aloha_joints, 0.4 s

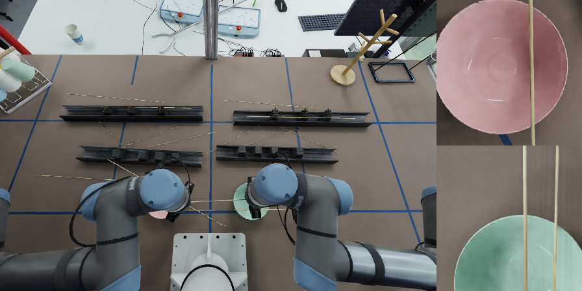R joints 14 -66 122 -103 99 168, 234 -142 117, 0 0 -100, -100 -2 0, 2. L joints -12 -123 -117 -76 -98 -143, 225 85 117, 0 0 -100, 88 -48 0, 3. Camera 164 -16 808, 37 -2 -93, -1 -100 2
[-0.211, -2.149, -2.035, -1.326, -1.705, -2.494, 0.03, 0.247, -1.157, 2.131, -1.793, 1.724, 2.935, 0.03]

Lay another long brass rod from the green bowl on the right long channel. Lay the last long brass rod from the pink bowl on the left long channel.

[-0.393, -2.124, -1.970, -1.390, -1.833, -2.455, 0.00, 0.449, -1.203, 2.068, -1.718, 1.860, 2.782, 0.00]
